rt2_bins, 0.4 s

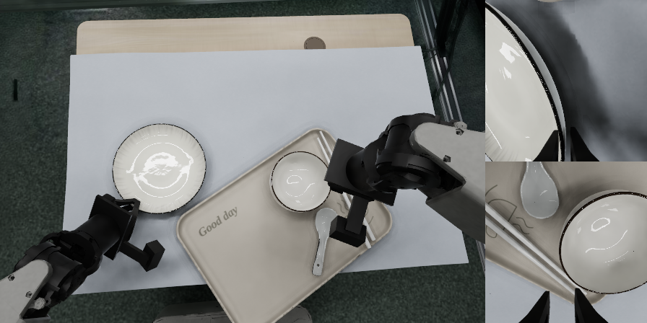R 487 -188 133, 0 0 -100, 41 91 0, 18. L 477 182 26, 49 -32 -81, -69 44 -58, 9. Camera 411 21 671, 22 -8 -97, -6 -100 7

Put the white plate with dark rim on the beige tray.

0 127 127 142 128 127 128 85 128 127 142 127 128 128 255
